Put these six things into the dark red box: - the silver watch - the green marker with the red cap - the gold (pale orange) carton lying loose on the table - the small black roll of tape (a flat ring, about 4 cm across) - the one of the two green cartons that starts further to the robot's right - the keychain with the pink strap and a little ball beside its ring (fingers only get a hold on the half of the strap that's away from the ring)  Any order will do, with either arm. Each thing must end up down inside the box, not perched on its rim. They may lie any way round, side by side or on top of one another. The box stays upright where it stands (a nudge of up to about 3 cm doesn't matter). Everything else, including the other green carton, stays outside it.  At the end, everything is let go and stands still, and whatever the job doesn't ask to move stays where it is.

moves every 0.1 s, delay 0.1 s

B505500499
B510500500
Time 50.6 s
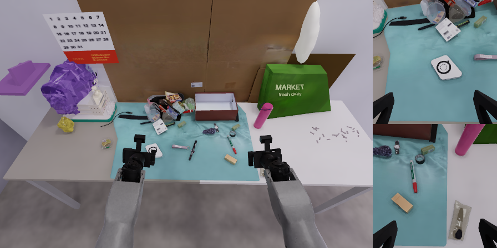C551 R584689363507564577599487501090e578654213 L448686364493561579599515498089e453654213 E500551

L499498501 B515501500
L499498501 B518501500
B520501500
B520501499
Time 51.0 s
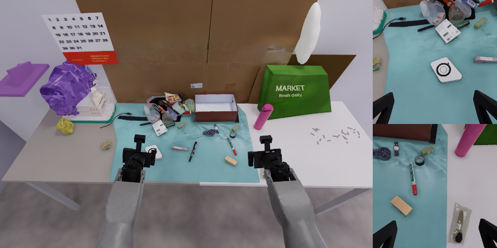C551 R587687365505564577599487505090e586653215 L451685362490561579599515501089e461653210 E500551

B520502500
B520502500
B520502500
B520502500
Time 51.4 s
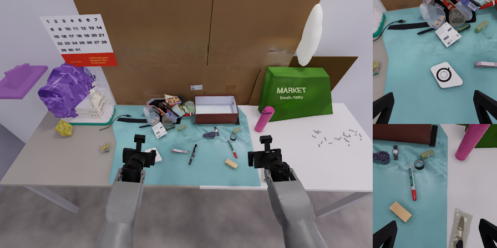C551 R581689361507564577599487501090e574655211 L445686362493561579599515498089e450655211 E500551

B520502500
B520502500
B520502500
B520502500
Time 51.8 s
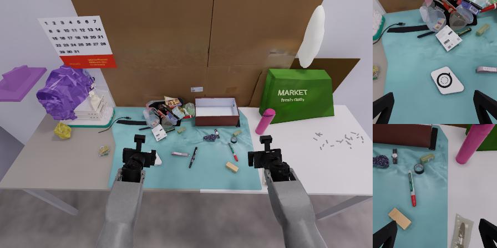C550 R584686362507564577599487502090e578652212 L448683363493561579599515498089e453652211 E500551

B520502500
B520502500
B519502500
B519502500
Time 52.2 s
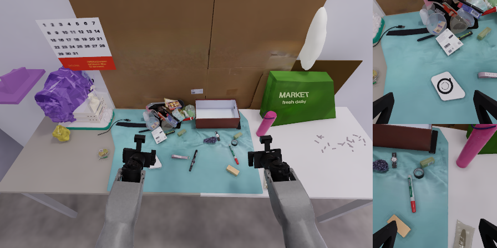C550 R582688362507564577599487502090e576654212 L446685363492561579599515498089e451654211 E500551

B519502500
B520502500
B520502500
B520502500
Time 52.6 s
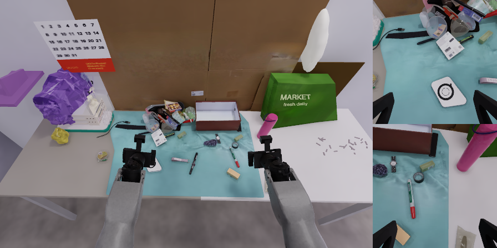C551 R578688363508564577599487501090e570654213 L441685365493561579599515497089e446654213 E500551

B520502500
B520502500
B520502500
B520502500
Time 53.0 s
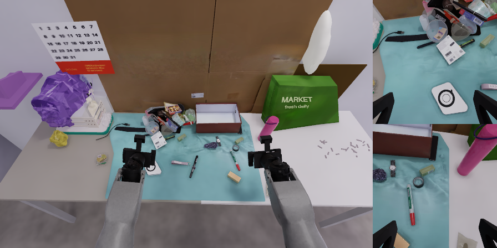C551 R579688365507564577599487502090e573653215 L443685366492561579599515498089e448653214 E500551

B520502500
B520502500
B520502500
B520502500
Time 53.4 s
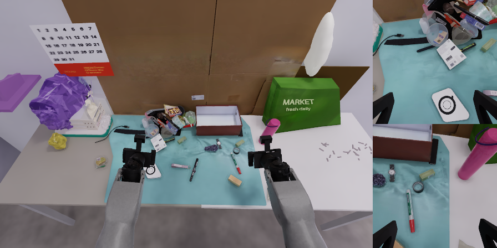C551 R580691363508564577599487501090e573656213 L443688365493561579599515497089e448656213 E500551

B520502500
B520503500
B520503500
B520502500
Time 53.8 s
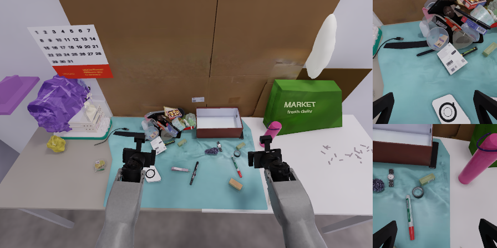C550 R586687363507564577599487502090e581652213 L450684363492561579599515498089e456652212 E500551

B520502500
B519502500
B519502500
B519502500
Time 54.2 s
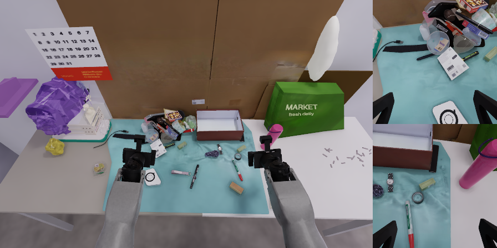C551 R583683361508564577599487501090e576648211 L447680363493561579599515497089e451648211 E500551

B520502500
B520502500
B520502500
B520502500
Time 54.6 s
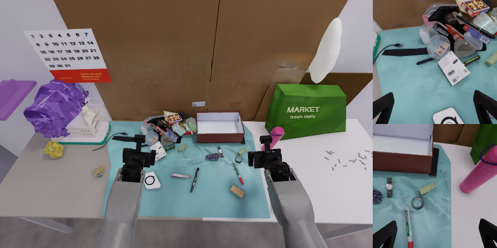C551 R586685366507564577599487502090e580651216 L450683367492561579599515498089e455651215 E500551

B520502500
B520502500
B520502500
B520502500
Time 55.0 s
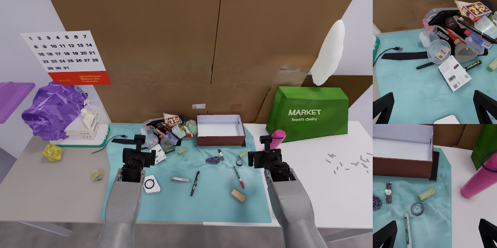C550 R583687362507564577599487502090e577653212 L447685363492561579599515498089e453653211 E500551

B520502500
B520502500
B520502500
B520502500
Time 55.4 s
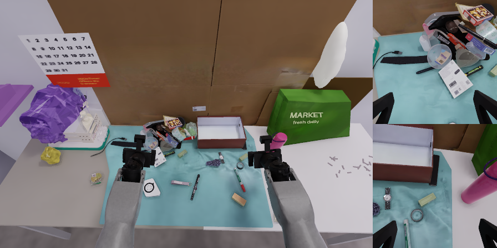C550 R580690358510564576599487498090e569656208 L444687364495561579599515494089e444656213 E500551

B520502500
B520502500
B520503500
B519503500
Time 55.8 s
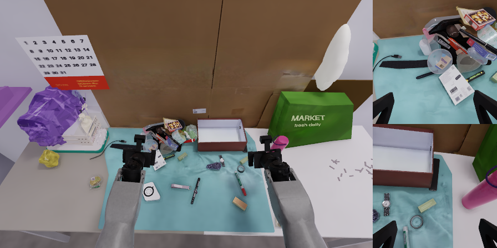C550 R587690363507564577599487501090e581656213 L451688364493561579599515498089e456656212 E500551

B519503500
B519502500
B520502500
B520502500
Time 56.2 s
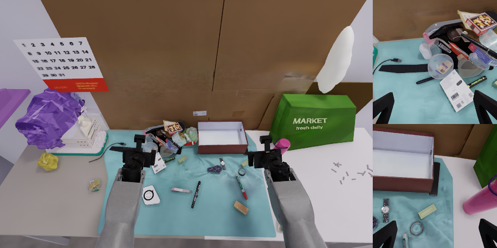C551 R583688361507564577599487502090e576654210 L447685362493561579599515498089e452654210 E500551

B520502500
B520502500
B520502500
B520502500
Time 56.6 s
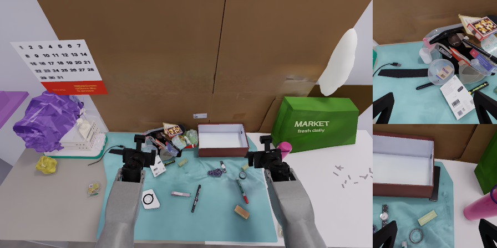C550 R583687364506564577599487503090e579653214 L447684363492561579599515499089e454653212 E500551

B520502500
B520502500
B520502500
B520502500
